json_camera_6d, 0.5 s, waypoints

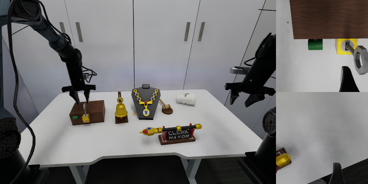R 406 40 515, 8 73 68, 95 15 -27, 48. L -272 45 633, -1 88 48, 99 -8 15, 37. Camera 505, 0 -88 -48
{"right": {"position": [0.406, 0.040, 0.515], "rotation": [0.299, -0.664, 0.685, 0.951, 0.150, -0.270], "gripper": 0.048}, "left": {"position": [-0.272, 0.045, 0.633], "rotation": [-0.166, -0.476, 0.864, 0.986, -0.075, 0.148], "gripper": 0.037}}

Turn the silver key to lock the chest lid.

{"right": {"position": [0.405, 0.040, 0.515], "rotation": [0.305, -0.659, 0.688, 0.949, 0.151, -0.276], "gripper": 0.048}, "left": {"position": [-0.275, 0.069, 0.643], "rotation": [-0.166, -0.470, 0.867, 0.986, -0.074, 0.148], "gripper": 0.038}}
